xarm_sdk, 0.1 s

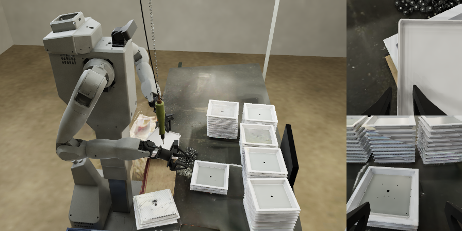R 451 -240 209, 94 1 -34, 1 -100 -1, 89. L 314 174 97, 42 -19 -89, -40 -91 0, 25. Camera 506 -1479 1349, -8 82 -56, 100 10 0
right.set_servo_cartesian([451.1, -239.9, 209.0, -177.8, -69.8, -1.6])
right.set_gripper_position(841)
left.set_servo_cartesian([313.9, 174.1, 96.8, 179.7, -27.7, -23.8])
left.set_gripper_position(237)

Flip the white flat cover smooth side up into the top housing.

right.set_servo_cartesian([452.1, -239.9, 211.0, -177.7, -69.8, -1.7])
left.set_servo_cartesian([310.9, 180.4, 107.8, 177.6, -28.0, -22.3])
left.set_gripper_position(250)
